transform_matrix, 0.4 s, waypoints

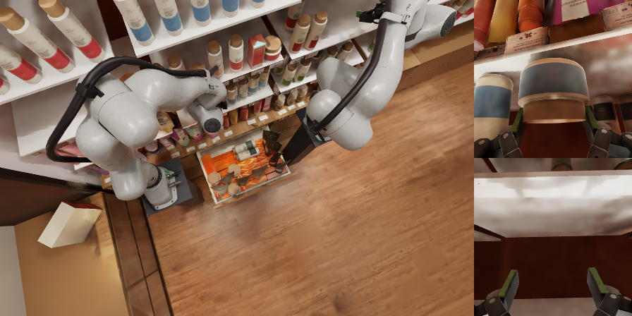R 246 -680 393, 85 0 -53, -1 100 -1, 91. L 267 48 70, 67 -19 -72, 26 96 -1, 76. Camera -318 148 1120, 23 -9 -97, -38 -92 -1
right matrix: -0.529 -0.008 0.848 0.246 -0.015 1.000 0.001 -0.680 -0.848 -0.012 -0.530 0.393; gripper: 0.091
left matrix: -0.692 0.264 0.672 0.267 0.183 0.964 -0.191 0.048 -0.699 -0.009 -0.715 0.070; gripper: 0.076

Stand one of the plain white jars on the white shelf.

right matrix: -0.529 -0.008 0.848 0.246 -0.015 1.000 0.001 -0.680 -0.848 -0.012 -0.529 0.393
left matrix: -0.692 0.256 0.675 0.273 0.182 0.967 -0.180 0.046 -0.699 -0.001 -0.715 0.061; gripper: 0.042
